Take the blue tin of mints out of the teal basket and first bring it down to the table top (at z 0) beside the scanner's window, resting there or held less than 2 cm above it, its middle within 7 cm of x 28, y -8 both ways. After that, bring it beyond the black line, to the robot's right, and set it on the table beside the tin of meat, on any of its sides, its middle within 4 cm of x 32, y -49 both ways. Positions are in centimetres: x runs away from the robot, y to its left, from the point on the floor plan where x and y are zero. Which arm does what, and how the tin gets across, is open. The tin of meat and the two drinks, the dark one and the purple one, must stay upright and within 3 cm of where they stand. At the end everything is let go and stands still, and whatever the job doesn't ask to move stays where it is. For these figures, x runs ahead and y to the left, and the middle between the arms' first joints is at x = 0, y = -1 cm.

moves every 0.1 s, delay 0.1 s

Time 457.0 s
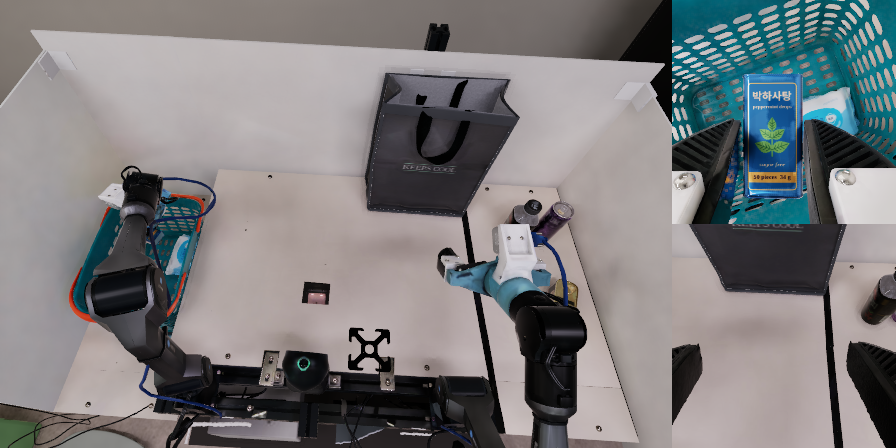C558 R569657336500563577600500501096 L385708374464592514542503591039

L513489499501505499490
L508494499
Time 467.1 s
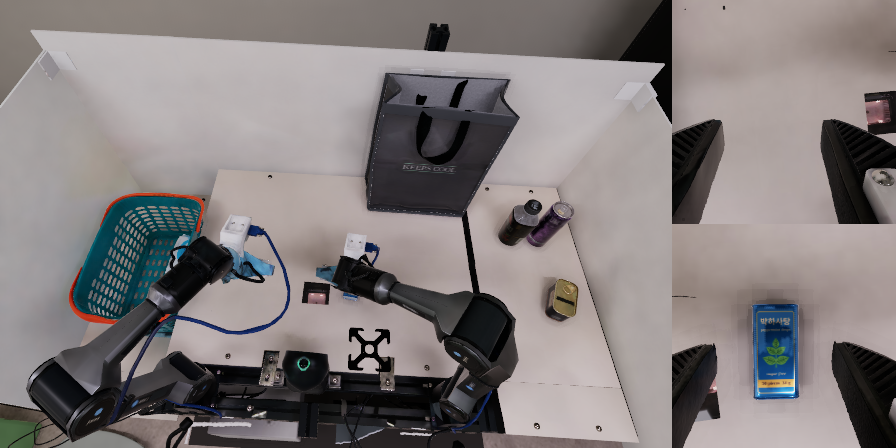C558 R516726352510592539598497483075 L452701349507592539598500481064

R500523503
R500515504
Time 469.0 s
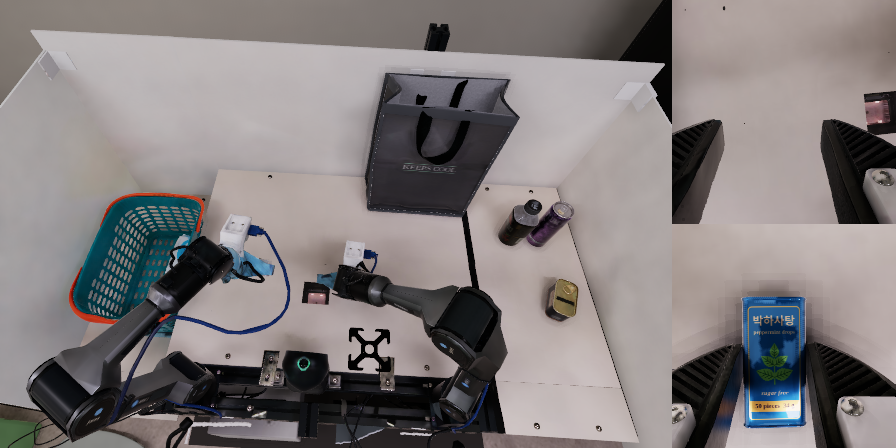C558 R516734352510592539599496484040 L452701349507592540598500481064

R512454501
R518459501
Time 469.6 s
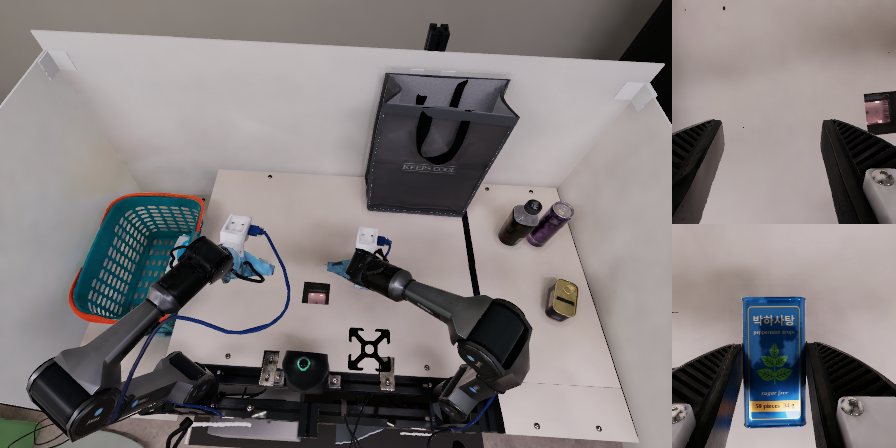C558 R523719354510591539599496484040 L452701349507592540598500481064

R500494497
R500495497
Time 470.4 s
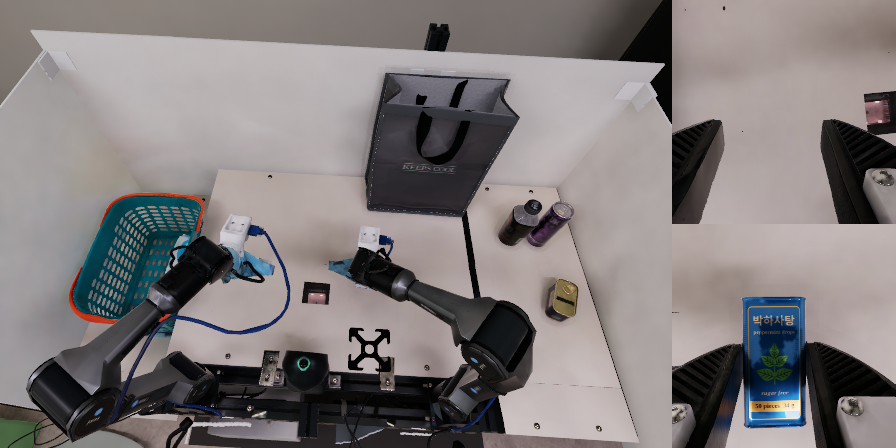C558 R523718353509592539599497484040 L452701349507592540598500481064

hold
hold
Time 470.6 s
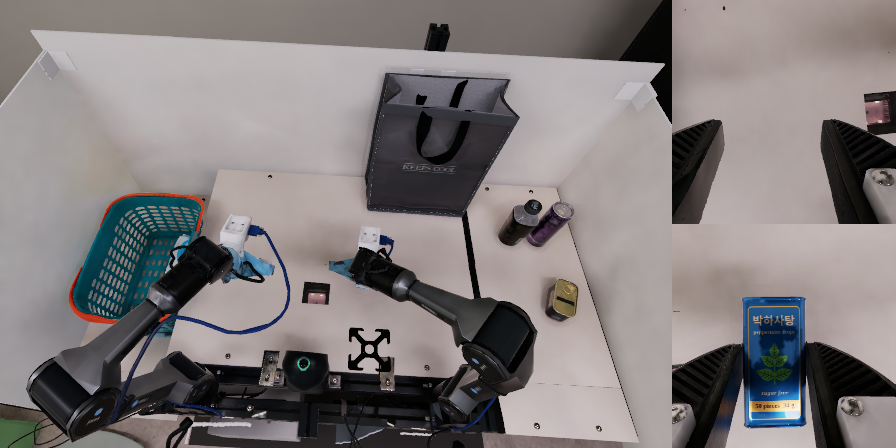C558 R523718353509592539599497484040 L452701349507592540598500481064

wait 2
R508499501
R517499502
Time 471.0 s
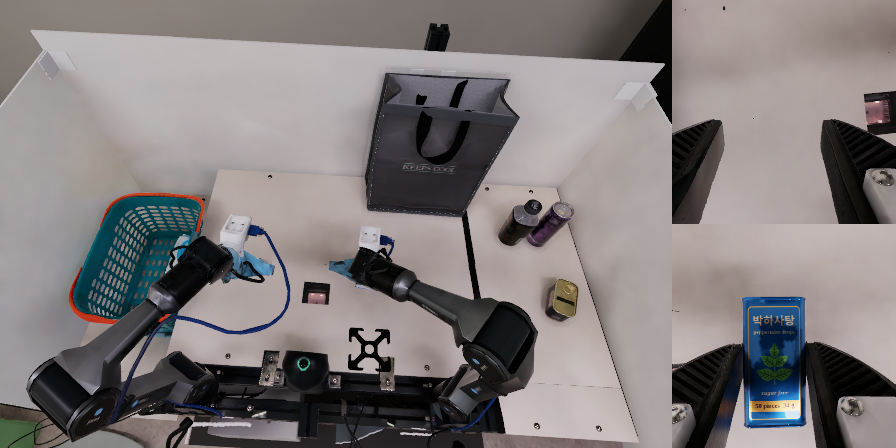C558 R523718353509592539599497484040 L452701349507592540598500481064

R538500505500501500490
R553501507
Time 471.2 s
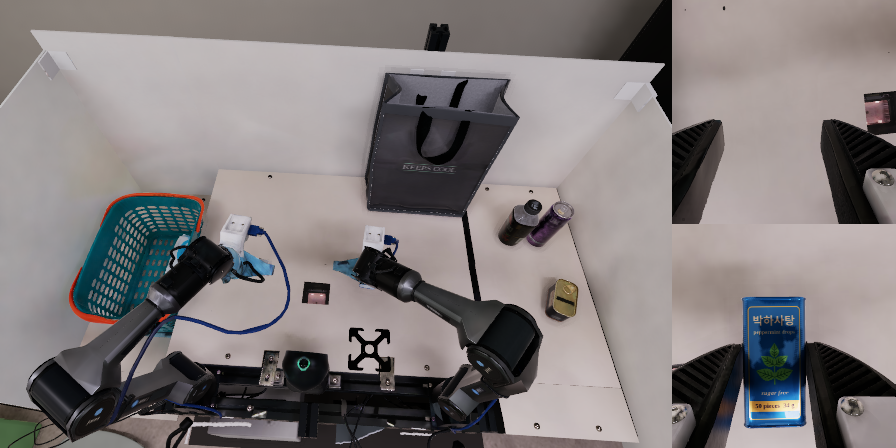C558 R527718353510592539598497483040 L452701349507592540598500481064

R567501509500501501490
R575501510501501501490
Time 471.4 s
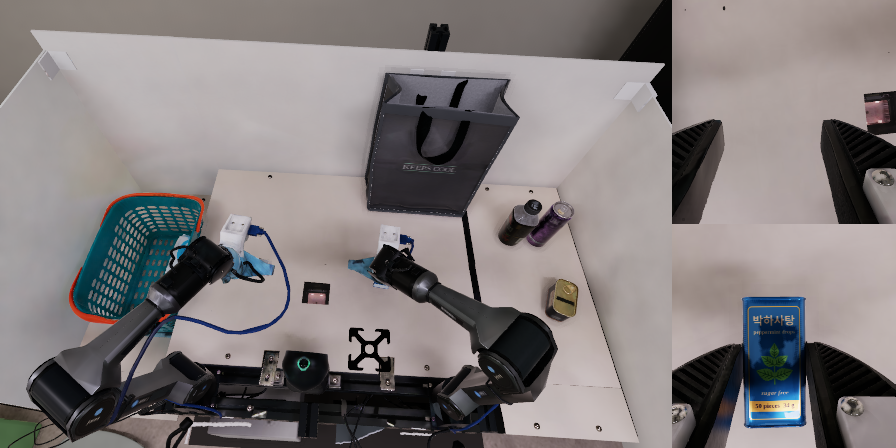C558 R537718353511592538598496481040 L452701349507592540598500481064

R579500510501501501490
R580500511
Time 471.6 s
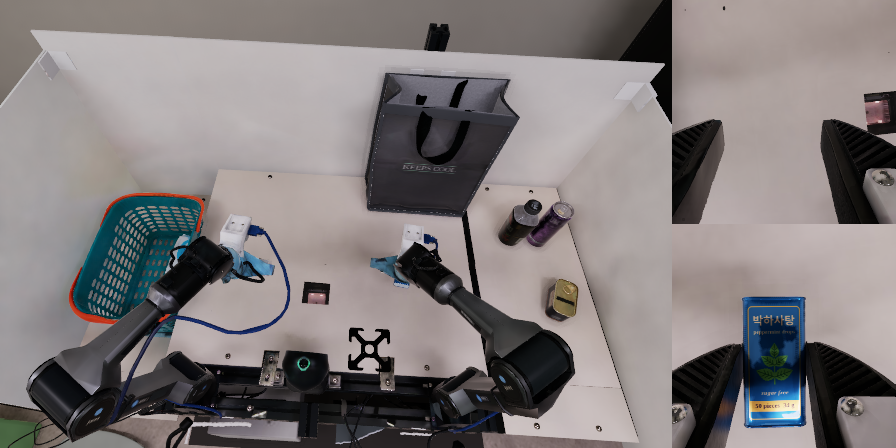C558 R554718354511592537598497478040 L452701349507592540598500481064

R579500512501500501490
R579500512
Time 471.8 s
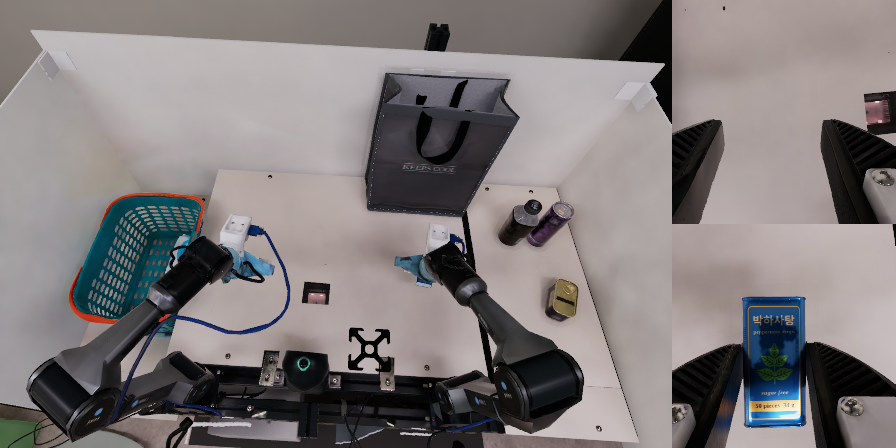C558 R565718354511593536597497477040 L452701349507592540598500481064

R580499513502500501490
R581499513
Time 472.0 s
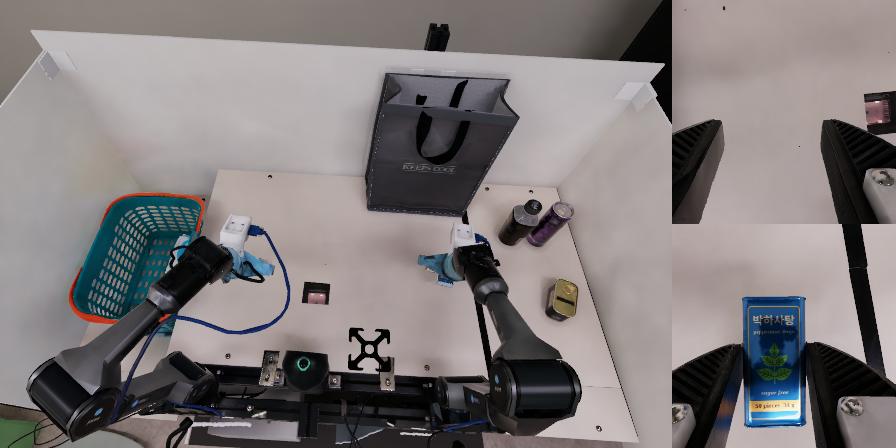C558 R578718355510593535597498476040 L452701349507592540598500481064

R581499516503500500490
R583499518503500500490
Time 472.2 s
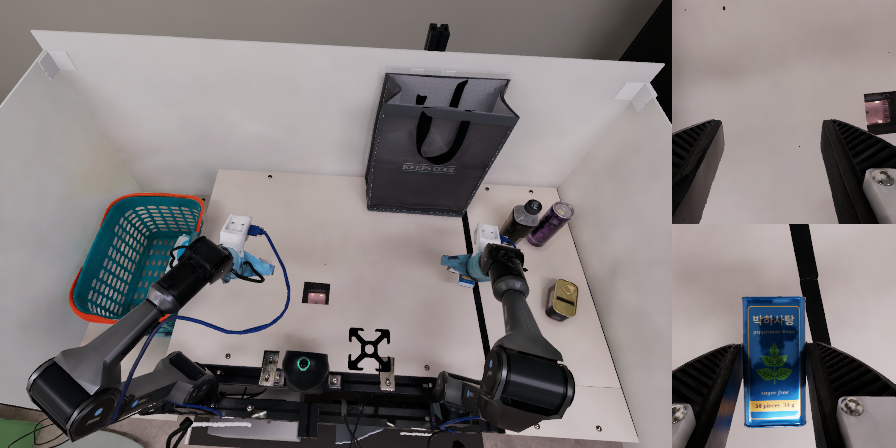C558 R594718355509593535597500476040 L452701349507592540598500481064

R576506517503501499490
R568514515
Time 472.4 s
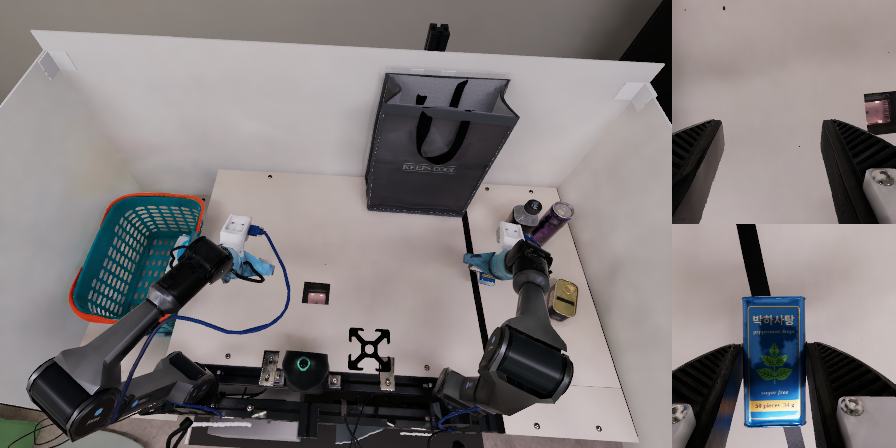C558 R608718357509593536597500475040 L452701349507592540598500481064

R548529511
R534539510
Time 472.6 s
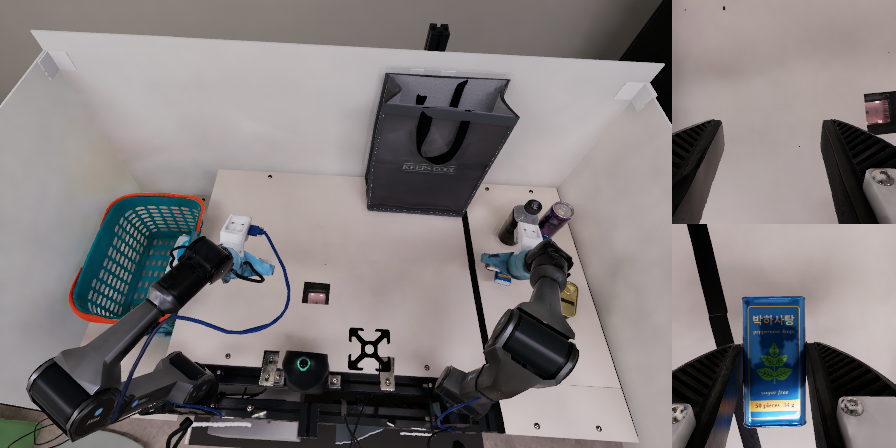C558 R616722358509593536597501475040 L452701349507592540598500481064

R519535508
R510530505
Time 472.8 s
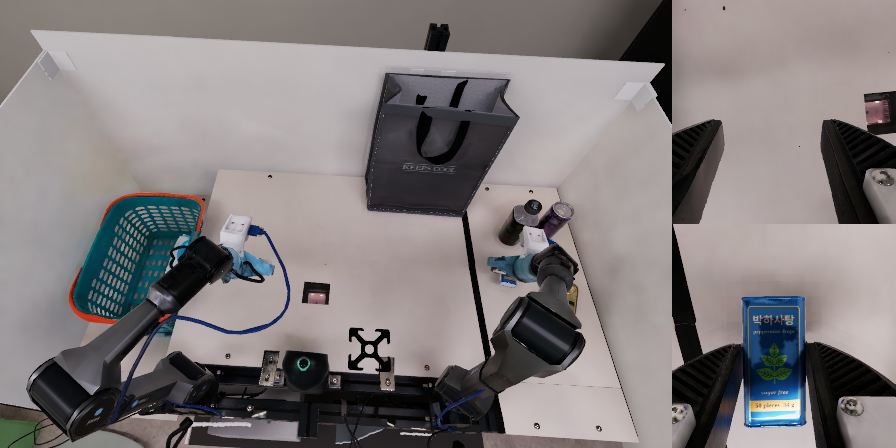C558 R619727359509593537597501476040 L452701349507592540598500481064

R505523503
R504518503
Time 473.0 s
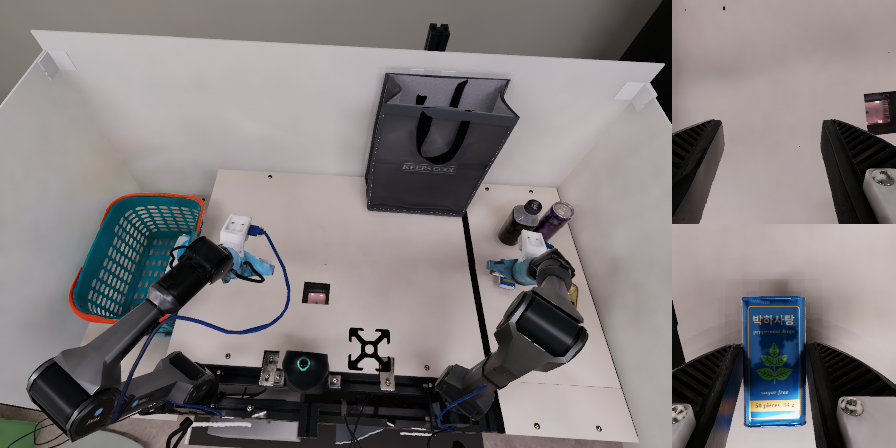C558 R620732359509592537597501476040 L452701349507592540598500481064

R504512502
R504508502
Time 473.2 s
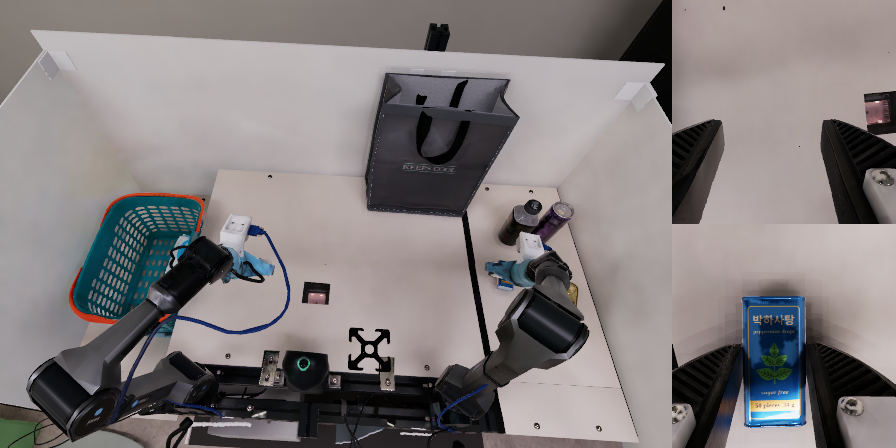C558 R620733359509592538597501476040 L452701349507592540598500481064

R504505502
R503505501
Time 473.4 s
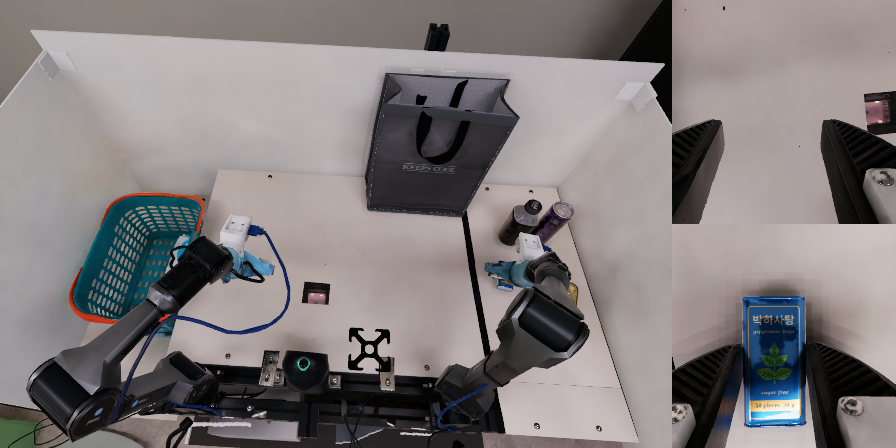C558 R620734359509592538597500476040 L452701349507592540598500481064

R503505501
R503504501
R503504501
R503505501
R503505501
R503505501
R503504501
R503504501
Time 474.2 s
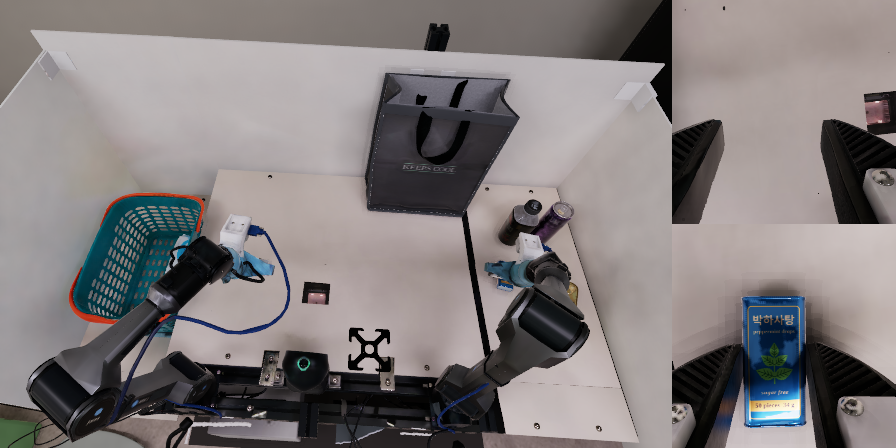C558 R620734360509592538597500476040 L452701349507592540598500481064

R502504500
R502504500
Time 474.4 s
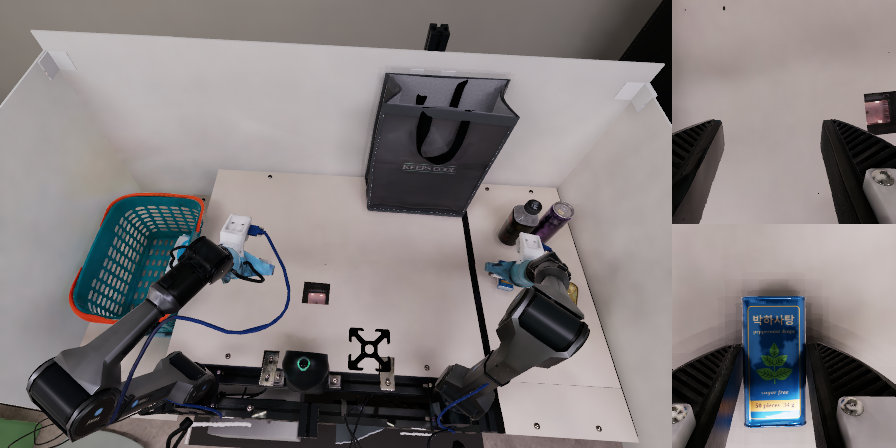C558 R621734360509592538597500476040 L452701349507592540598500481064

R502504500
R502504500
R501504500
R502504500
R501504500
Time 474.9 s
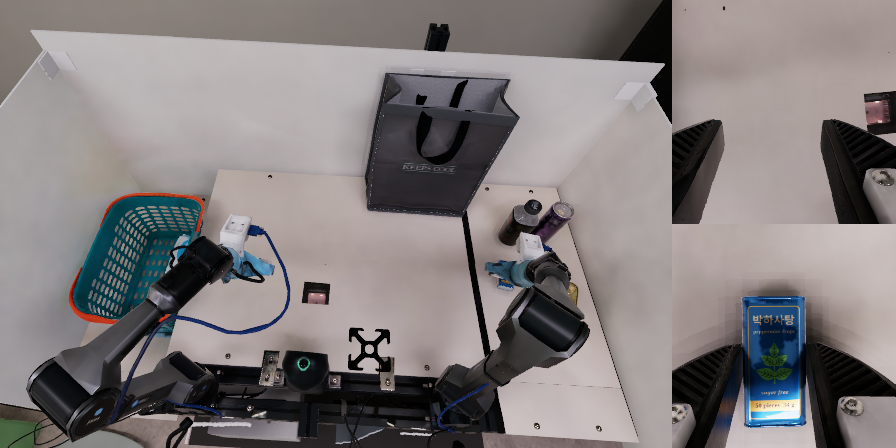C558 R621734360510592538597500476040 L452701349507592540598500481064

R501504499
R500504499
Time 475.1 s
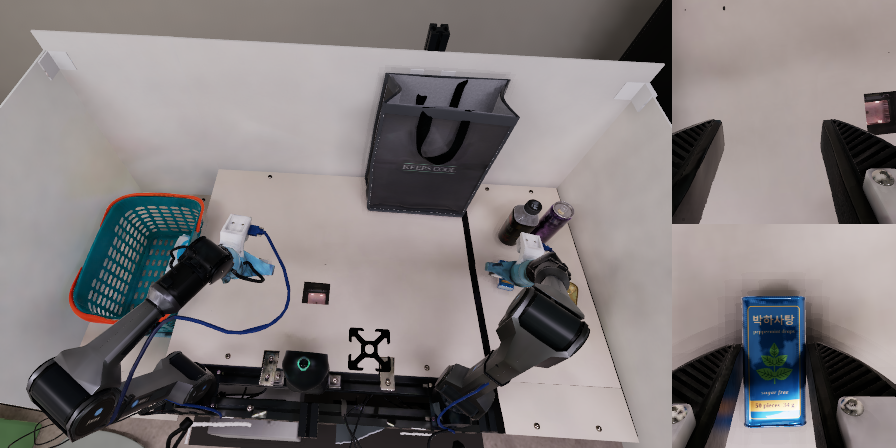C558 R621734360510592539597500476040 L452701349507592540598500481064

R500504499499501501526
R500504499499501501526
R500504499499501501522
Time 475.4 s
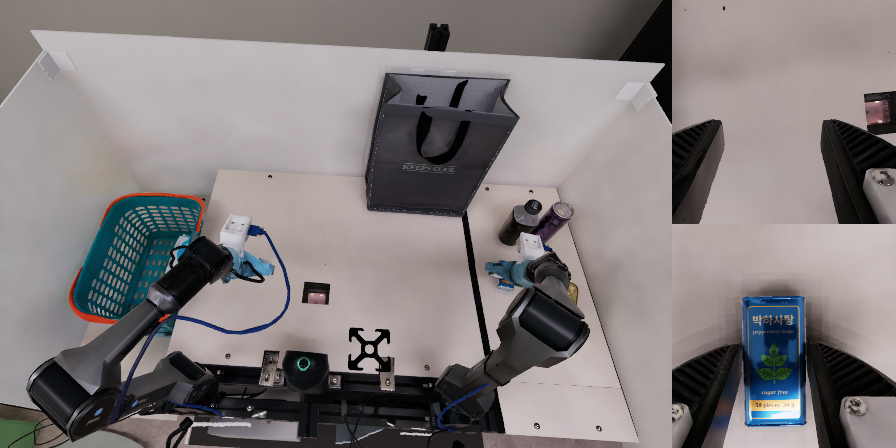C558 R621734360510592538597500476051 L452701349507592540598500481064

R500502499499501500505
hold
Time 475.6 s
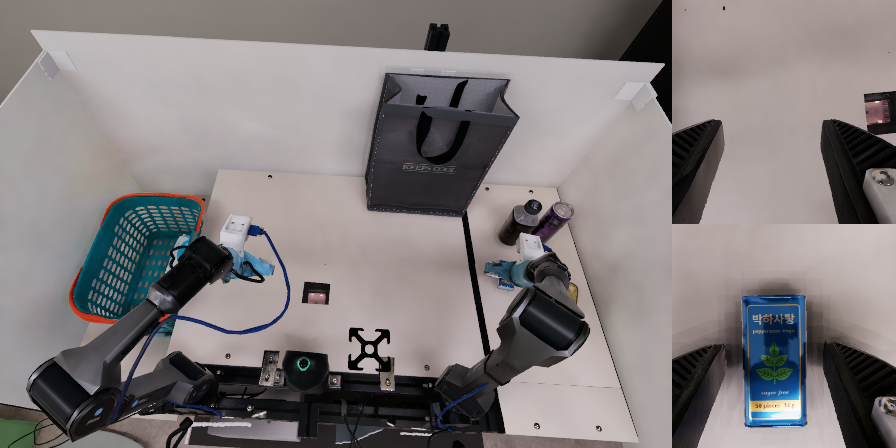C558 R621734360509592538597500475064 L452701349507592540598500481064

hold
hold
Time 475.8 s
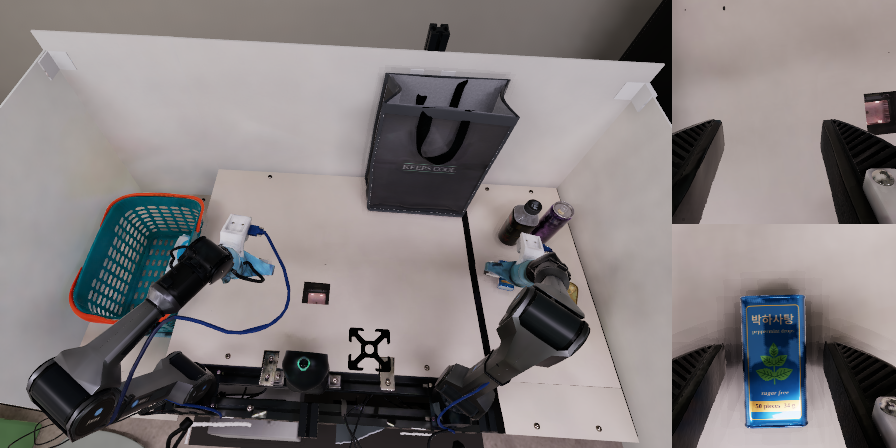C558 R621734360509592538597501474064 L452701349507592540598500481064

R500495498
R499488497
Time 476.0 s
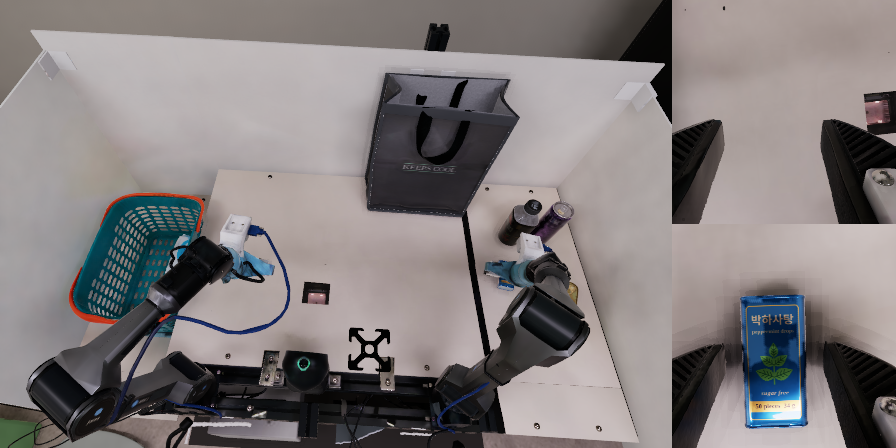C558 R621734360510592538597501474064 L452701349507592540598500481064

R498472493
R497456491
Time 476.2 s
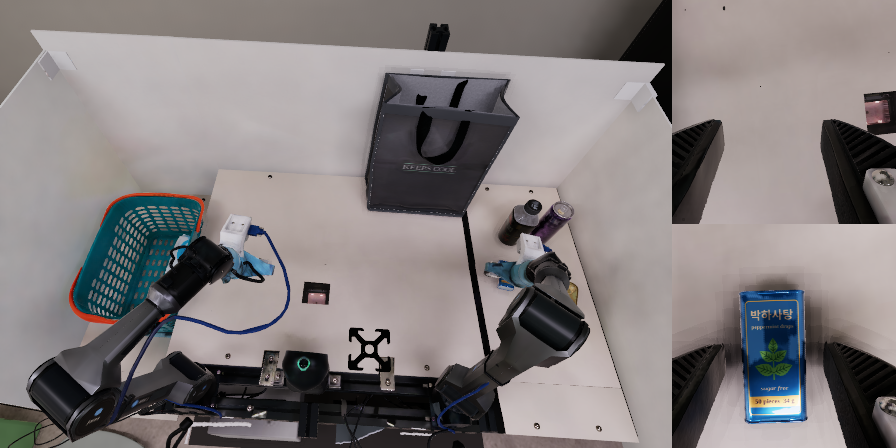C558 R621734359509593537597501474064 L452701349507592540598500481064

R495444486
R493441482
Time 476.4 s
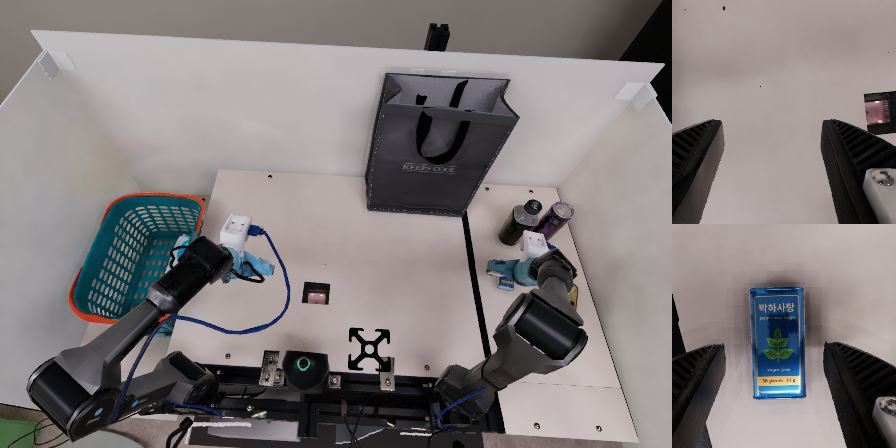C558 R620725357509592537597501475064 L452701349507592540598500481064

R491449480
R492457481
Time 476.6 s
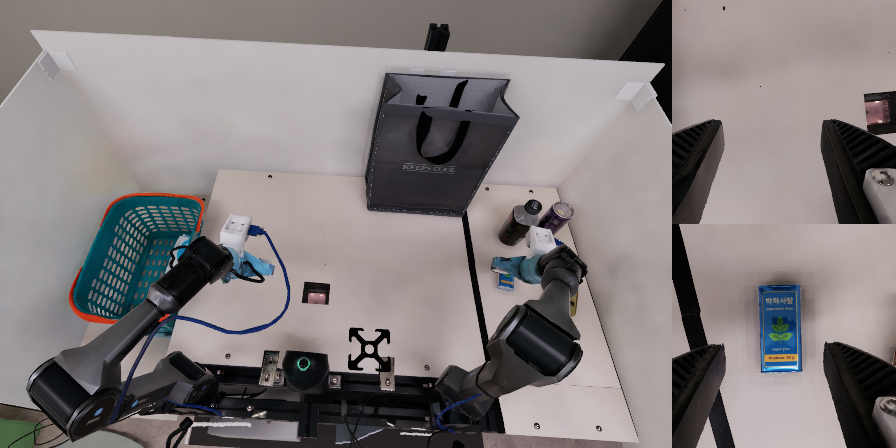C558 R618716354509592537597501475064 L452701349507592540598500481064

R494469486
R496477490
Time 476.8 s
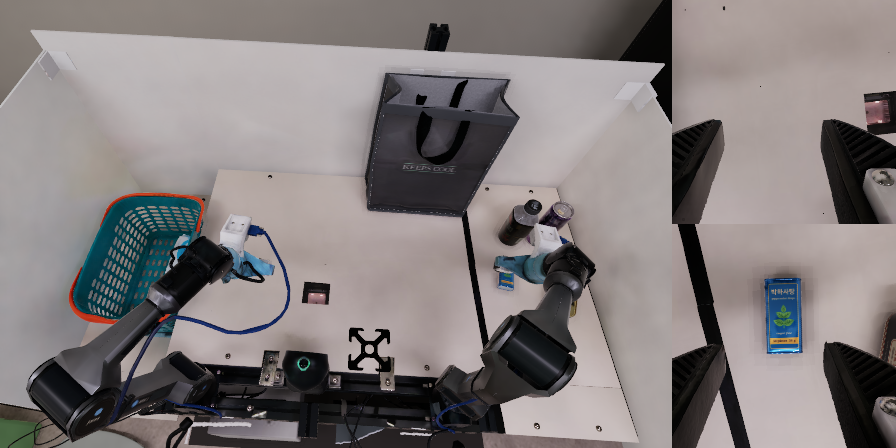C558 R617712352509592537597501475064 L452701349507592540598500481064

R498485495
R500490498
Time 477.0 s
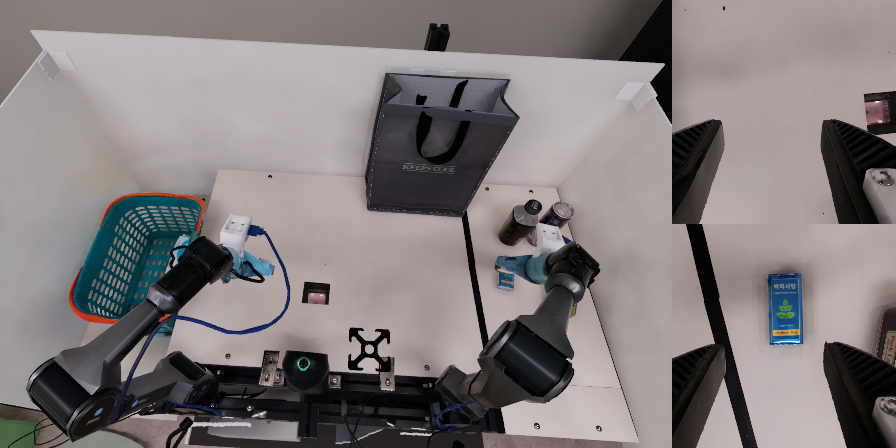C558 R616710351509593537597501475064 L452701349507592540598500481064

R501493500
R501493500
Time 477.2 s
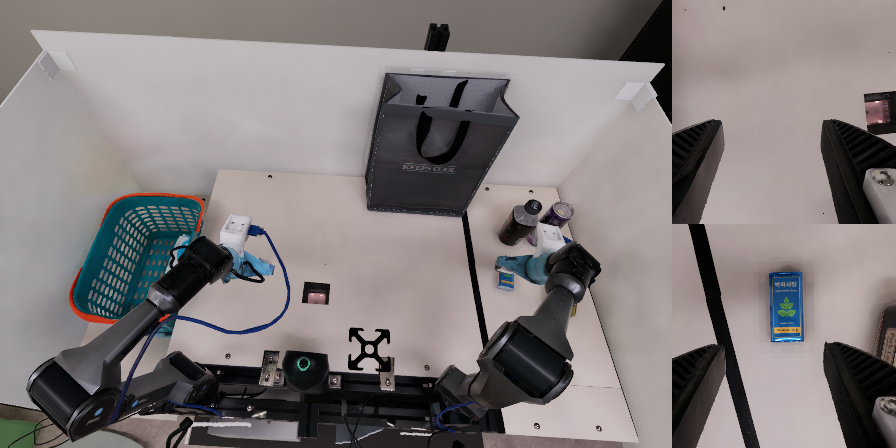C558 R616709350509593536597501475064 L452701349507592540598500481064

R501493500
R501493500
R501493500
R501493500
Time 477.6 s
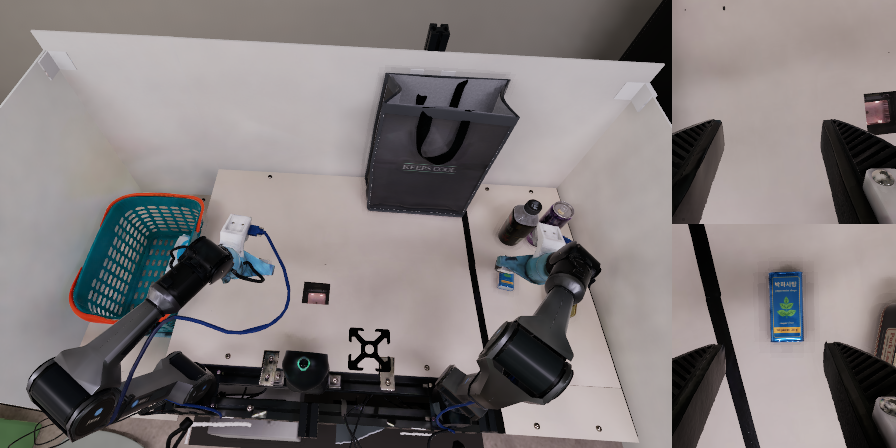C558 R616709350509593537597501474064 L452701349507592540598500481064

R501494500
R501496500
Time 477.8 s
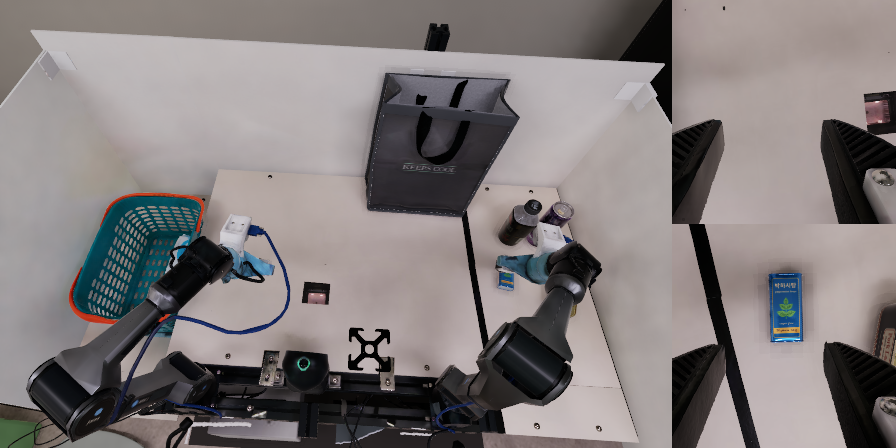C558 R616708350509592537597501475064 L452701349507592540598500481064

hold
hold
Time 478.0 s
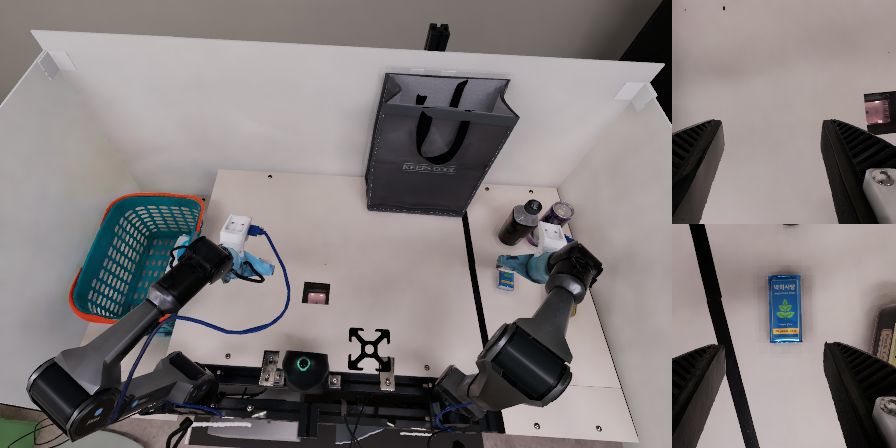C558 R616707350510592537597500474064 L452701349507592540598500481064

hold
hold
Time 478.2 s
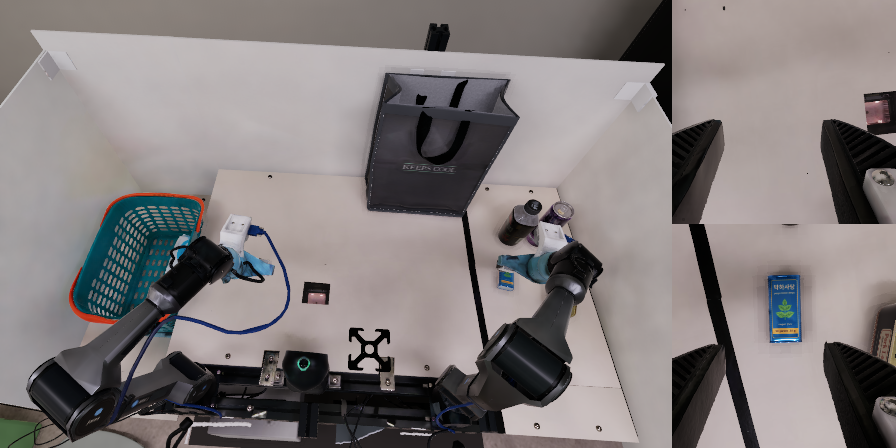C558 R616707350510592537597500474064 L452701349507592540598500481064

hold
hold
